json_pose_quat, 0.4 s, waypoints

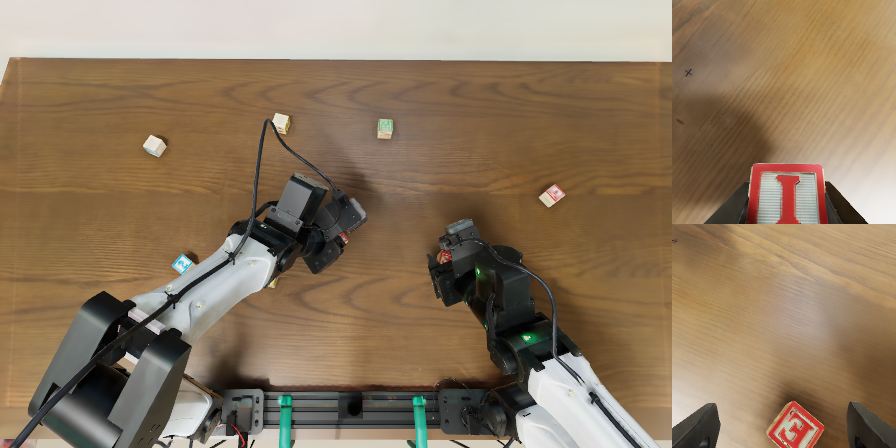R 262 -173 89, 71 18 -68, 35 -93 12, 61. L 295 27 64, 27 -47 -84, -83 -56 5, 30. Camera 68 33 790, 34 -1 -94, 0 -100 1
{"right": {"position": [0.262, -0.173, 0.089], "rotation": [0.018, -0.897, -0.189, -0.400], "gripper": 0.061}, "left": {"position": [0.295, 0.027, 0.064], "rotation": [0.153, 0.849, -0.446, 0.237], "gripper": 0.030}}

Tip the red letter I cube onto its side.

{"right": {"position": [0.362, -0.143, 0.103], "rotation": [0.008, -0.923, -0.116, -0.367], "gripper": 0.060}, "left": {"position": [0.313, 0.097, 0.078], "rotation": [0.042, 0.788, -0.611, 0.065], "gripper": 0.018}}
